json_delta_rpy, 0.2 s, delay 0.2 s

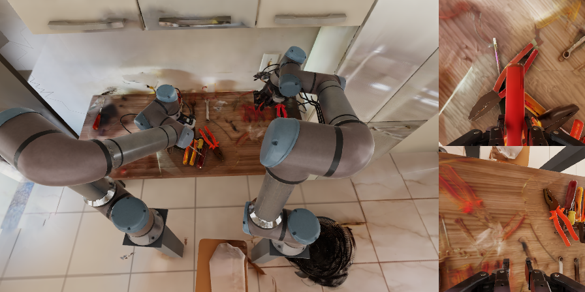R 542 -167 202, -3 31 -95, -9 95 31, 24. L 421 224 101, 2 3 -100, 81 -59 0, 27. Camera -188 -22 1047, 51 3 -86, 6 -100 0

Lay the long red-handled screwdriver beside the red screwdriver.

{"right": {"position": {"x": -0.3, "y": 0.2, "z": 0.2}}, "left": {"position": {"x": 17.9, "y": 15.3, "z": 16.2}, "rotation": {"roll": -0.5, "pitch": -0.1, "yaw": 17.9}, "grip": 0.00}}
